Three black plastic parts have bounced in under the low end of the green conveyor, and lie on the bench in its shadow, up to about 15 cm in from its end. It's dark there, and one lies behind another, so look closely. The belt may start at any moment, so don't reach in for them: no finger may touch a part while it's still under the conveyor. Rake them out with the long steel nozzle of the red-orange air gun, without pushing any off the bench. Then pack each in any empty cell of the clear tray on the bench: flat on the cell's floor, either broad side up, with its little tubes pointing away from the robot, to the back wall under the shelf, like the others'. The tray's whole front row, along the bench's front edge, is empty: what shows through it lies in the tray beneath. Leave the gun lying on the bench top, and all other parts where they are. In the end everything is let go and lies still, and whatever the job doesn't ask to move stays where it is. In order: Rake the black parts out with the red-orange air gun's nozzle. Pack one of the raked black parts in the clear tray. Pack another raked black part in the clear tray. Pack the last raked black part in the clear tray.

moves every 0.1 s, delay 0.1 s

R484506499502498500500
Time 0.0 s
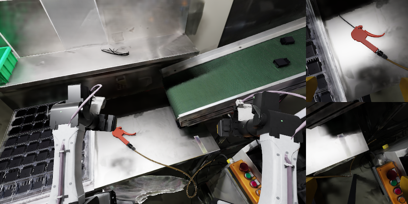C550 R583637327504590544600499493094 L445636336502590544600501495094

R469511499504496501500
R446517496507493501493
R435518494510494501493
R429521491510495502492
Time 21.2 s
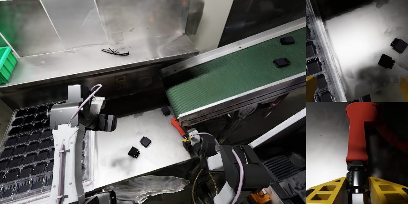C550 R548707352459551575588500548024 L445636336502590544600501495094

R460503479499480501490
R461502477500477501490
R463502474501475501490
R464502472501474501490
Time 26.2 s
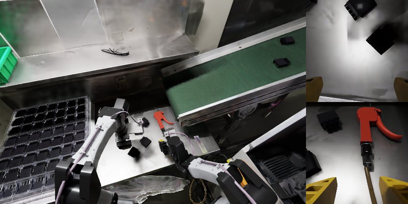C550 R519693344473554579594499533047 L469677339505599514516513402080

R512484493505505502500 L522551476490564510500
R511492499503504501500 L513532483493545507500
R510493499503504500500 L505516491496527504500
R509492500503503500500 L501505498499513502500
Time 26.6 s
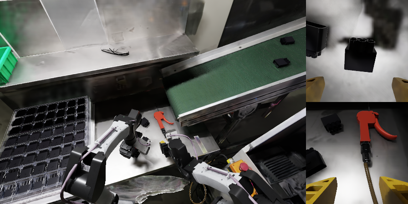C550 R520689341473553580595500532047 L475691332501600502463502407076

R509492500503503501500 L501503499500507502500
R508493500503503501500 L501503499499505501500
R506496500 L501503499499504501500
R504498501 L501503498
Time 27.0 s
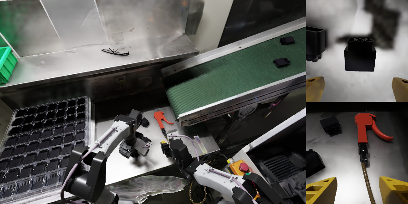C550 R521688341474551582595499530047 L475691332500600502454502411076

R502498502 L501502498
R501499501
hold
hold
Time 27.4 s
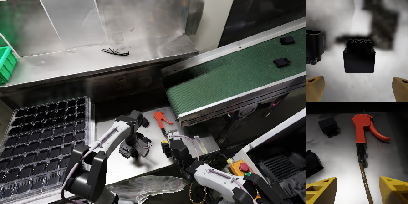C550 R522688341475551583596499529047 L475692332500600502452501412076

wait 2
L500509500
L500518500
L499527499
L499531498
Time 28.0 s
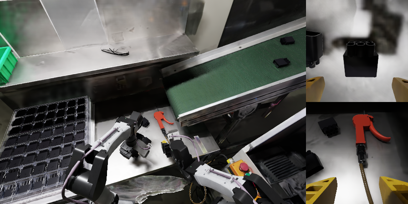C550 R522688341475550583596499529047 L475696332500600502452502412076

L499525498
L499519497
L499509499
L499503499
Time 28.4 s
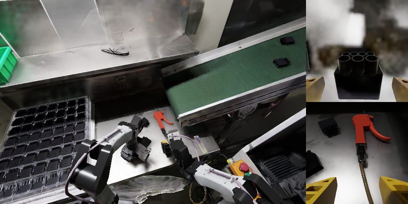C550 R522688341475550583596499529047 L475704332499600501452501412076

hold
hold
hold
L500499501501500500463
L500499501501500500463
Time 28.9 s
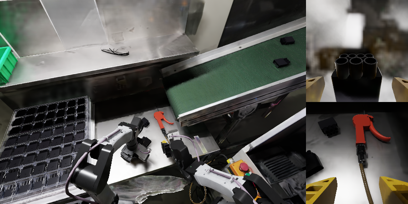C550 R522688341475550583596499529047 L475705331499600501452500412067

L500499501501500500483
L500499501501500500491
L500499500500500500491
L500499500500500500491
L500483502
L501467503
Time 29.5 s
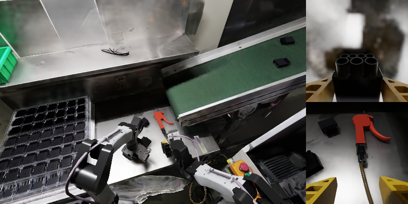C550 R522688341475550583596499529047 L475705331499600501452501412050

L492445508504492499490
L484427518512483497490
L464434516517466496490
L446449513518451496490
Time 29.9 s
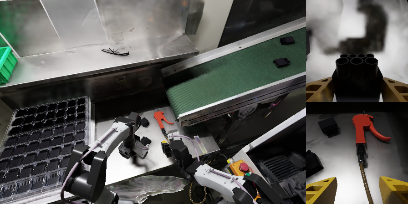C550 R522688341475550583596499529047 L471691329499600500459499409049

L437464502516442496490
L436472493514439496490
L439480482513438496490
L441484476513438495490
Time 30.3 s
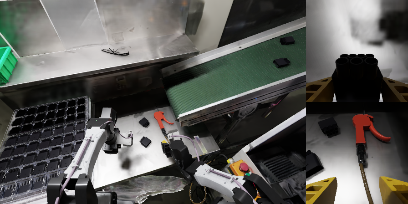C550 R522688341475550583596499529047 L454679332498599516507516402049

L444488471515438495490
L446489469516438495490
L451492464517438495490
L454494463518438495490
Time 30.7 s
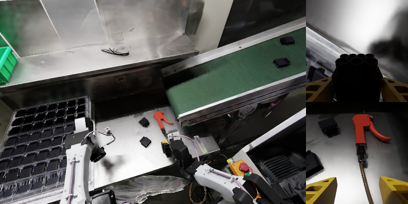C550 R522688341475550583596499529047 L432675322486595529571529436049

L459496459519438496490
L462497456520439496490
L469505460515445495490
L474512465511452493490
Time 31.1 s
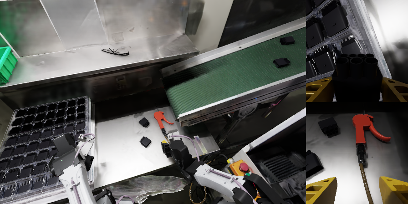C550 R522688341475550583596499529047 L419674310471590533593534489049

L485520479502468490490
L492525489496481488490
L496517496496491491490
L497509497499494495490
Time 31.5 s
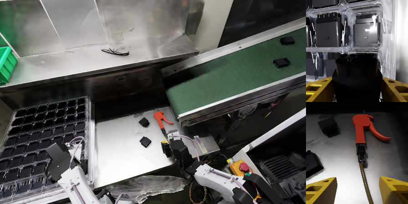C550 R522688341475550583596499529047 L413681303469592523593525526049

L497500498501495499490
L497498499502496500490
L497498499501497500490
L497498499501497500490
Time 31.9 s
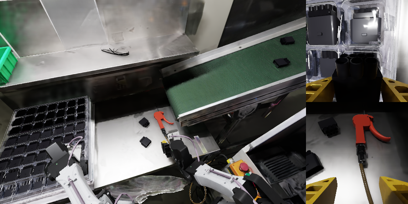C550 R522688341475550583596499529047 L412682302471593521593523528049

L497498499
L498498500
L499498501
L499498501
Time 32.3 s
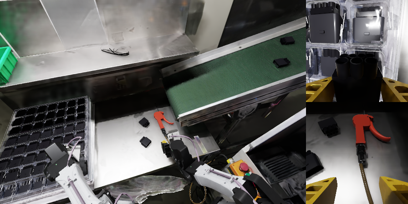C550 R522688341475550583596499529047 L412682302471593521593522530049

L499498501
L499498501
L499498501
L499498501
L499498501
L499498501
L499498501
L499498501
L499498501
L499498501
L499498501
L499498501
L499498501
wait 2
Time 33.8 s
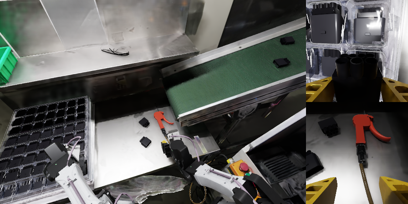C550 R522688341475550583596499529047 L412682302471593521593522531049

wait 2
L501504501500499498490
L502507501499499496490
L502509501499499495490
L502509501498499495490
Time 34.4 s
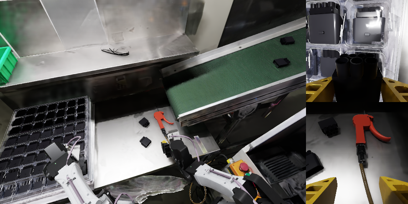C550 R522688341475550583596499529047 L412683302472594520593521530049

L503506501499499496490
L504503501
L508501500501500497490
L511502499501501495490
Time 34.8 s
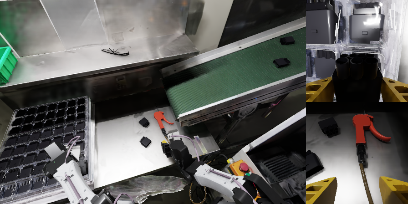C550 R522688341475550583596499529047 L412685302475595518594518530049

L512502498500501495490
L511502497500501495490
L508504497499500496490
L507506498498501495490
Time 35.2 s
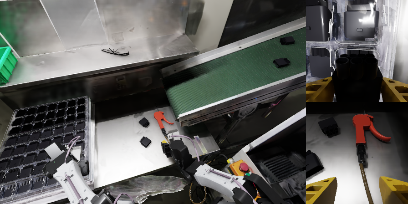C550 R522688341475550583596499529047 L413685302478596517594516530049

L505511499496501495490
L502515500495501494490
L503512500496501495490
L504508499498501497490
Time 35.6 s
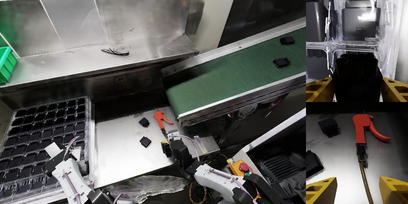C550 R522688341475550583596499529047 L413687302481597514595514530049

L505507498
L505507498
L505507498
L505507498
L505506498
L505506498
L505506498
L504506498
L504506498
L504506498498500498516
L504506498499500498516
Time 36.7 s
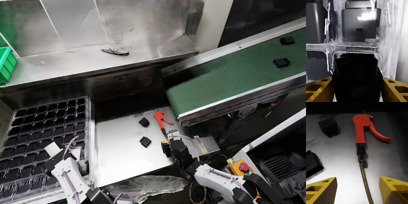C550 R522688341475550583596499529047 L413688302482597514595513529051

L503504497499499498511
L505504497
L505505498
L505504498
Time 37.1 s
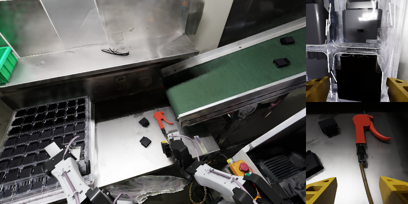C550 R522688341475550583596499529047 L412688302481597514595514529063

L505501498500500499500
L504497498501500501500
L503489499505500505500
L501480500507500509500
L500465506507499507500
L501457510505498503500
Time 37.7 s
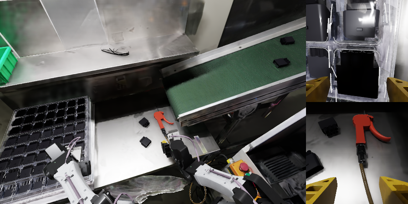C550 R522688341475550583596499529047 L413686302478596517594516530063

L509459539506492495505
L515462566509486491505
L530476576507480487506
L540486575504474485500
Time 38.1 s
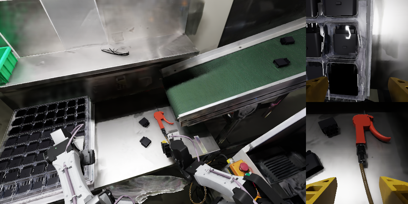C550 R522688341475550583596499529047 L418678311483597520595511529068

L549490569502472486505
L554493565501471488500
L562498556499471490500
L567501551498471492500
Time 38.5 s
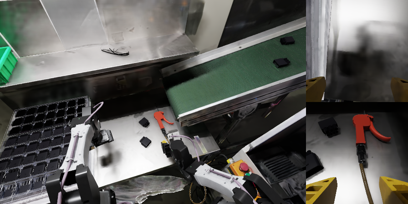C550 R522688341475550583596499529047 L438680335498599513589496545074

L572505542498472494500
L574508536497473495500
L576511528497474497500
L578512524498474498500
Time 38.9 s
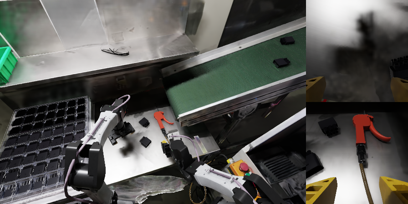C550 R522688341475550583596499529047 L464686345502600503579497561074

L572511516499476500500
L565509512500478500500
L539501511502482500500
L519495511503487500500
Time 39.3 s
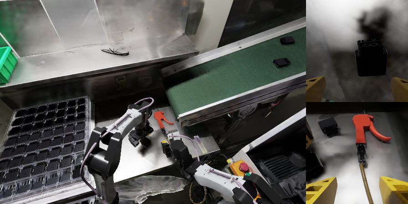C550 R522688341475550583596499529047 L487694346501600496568502573074

L506490512504491500500
L503489513505495500500
L502490512504496500500
L502490511504497501500
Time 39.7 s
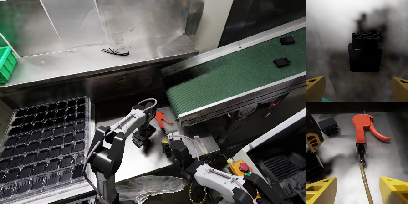C550 R522688341475550583596499529047 L489695346502600496563502578074

L501492509503498501500
L499496505
L498499502
L498500501
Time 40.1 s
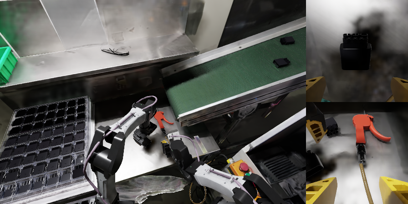C550 R522688341475550583596499529047 L491692349503600500561498579074

hold
hold
hold
hold
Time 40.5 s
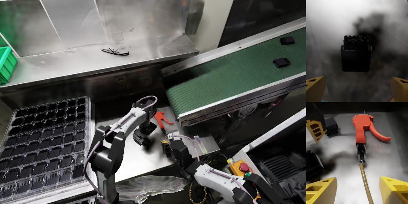C550 R522688341475550583596499529047 L490692349502600500561499580074

hold
L500509499
L500518498
L498530496
L495541489497501501500
L494539487496501502500
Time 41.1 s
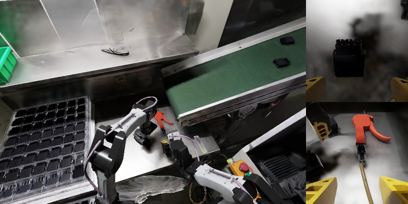C550 R522688341475550583596499529047 L491694351503600504561495579074

L494532487495501502500
L496519490496501501500
L496513490497501501500
L496510490
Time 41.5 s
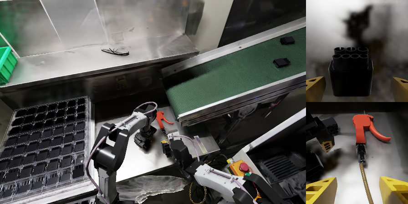C550 R522688341475550583596499529047 L490703350502600502561497579074

L496509490
L496508491
L496508491
L497506493
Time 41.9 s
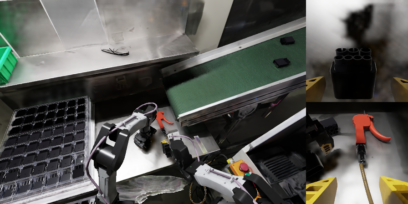C550 R522688341475550583596499529047 L490704349502600501561498579074

L499503496
hold
hold
hold
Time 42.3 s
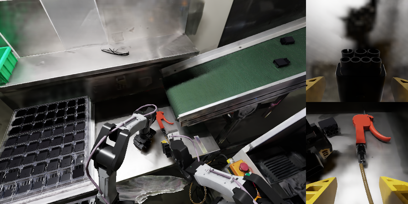C550 R522688341475550583596499529047 L489706348501600500561500579074

hold
L500499500500500500466
L500499500500500500466
L500499500500500500483
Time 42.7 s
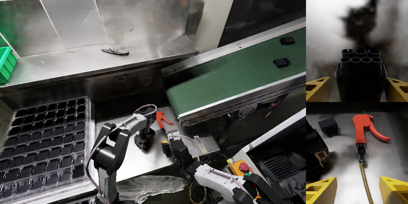C550 R522688341475550583596499529047 L489706348501600499561500579058

L500499500500500500491
L500499500500500500491
L500499501500500500491
L501481502
L501463503
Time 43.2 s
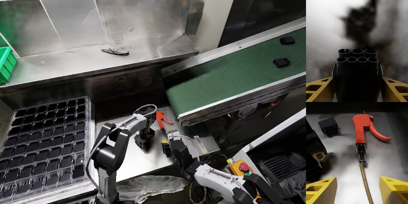C550 R522688341475550583596499529047 L489706348501600499561500579050

L488443511504502498490
L476428523510504495490
L451435526514507495490
L432450527515509495490
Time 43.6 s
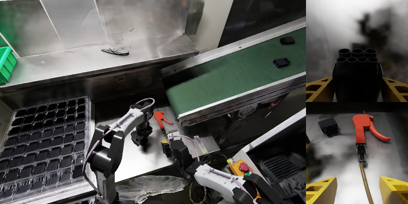C550 R522688341475550583596499529047 L483692347500600496563503578050

L421465516513513498490
L419473506511516501490
L420477493510518503490
L421480487510519504490
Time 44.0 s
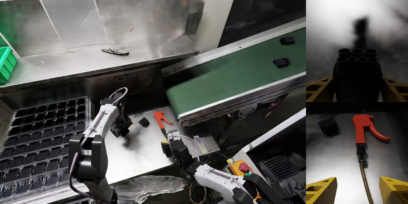C550 R522688341475550583596499529047 L456681353502600509567493574050

L422483479509520506490
L424485473509520508490
L428487464507521510490
L431488459506521512490
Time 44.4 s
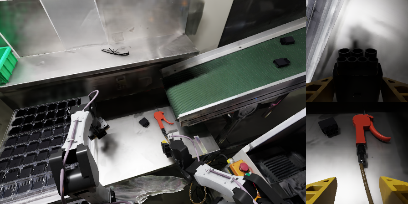C550 R522688341475550583596499529047 L427677346496598517575492566050

L436491453505521514490
L439493448504521515490
L446494441501521516490
L451494437499521517490
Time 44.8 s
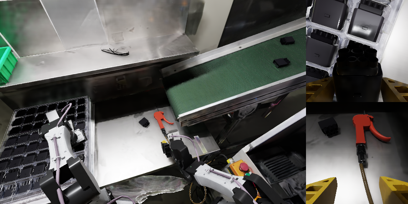C550 R522688341475550583596499529047 L403676329484596523583500556050

L459495433496521518490
L463495430493520519490
L473501435491520515490
L480508441490519511490
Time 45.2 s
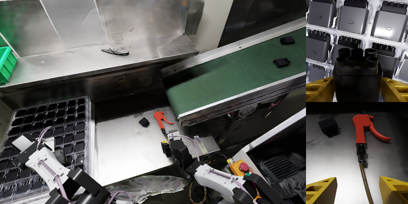C550 R522688341475550583596499529047 L388675308471593521587516547050

L490518466492516502490
L497524487495512495490
L499517502499509495490
L500511503501504496490
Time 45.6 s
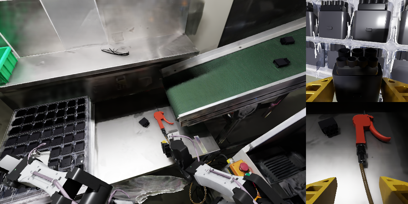C550 R522688341475550583596499529047 L383680293469594515591525532050

L499503503503502499490
L499501503503501500490
L499501503503501499490
L500501503503500499490
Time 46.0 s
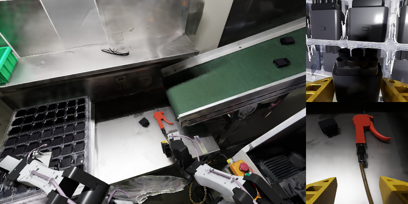C550 R522688341475550583596499529047 L383682293470594514592524529050

L500501502
L500501502
hold
hold
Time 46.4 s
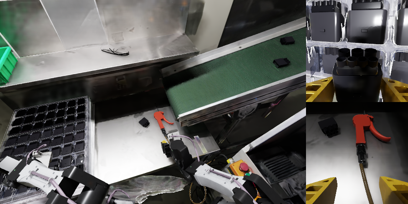C550 R522688341475550583596499529047 L383682294471594517593523530050

hold
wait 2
L500505498499498498490
L501510497499496495490
L501512498499497495490
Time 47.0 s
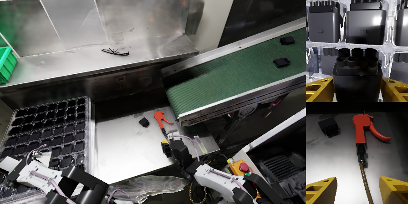C550 R522688341475550583596499529047 L383683294472595517593522530050

L500510498499498496490
L501505499499499497490
L502502499
L506500499499500497490
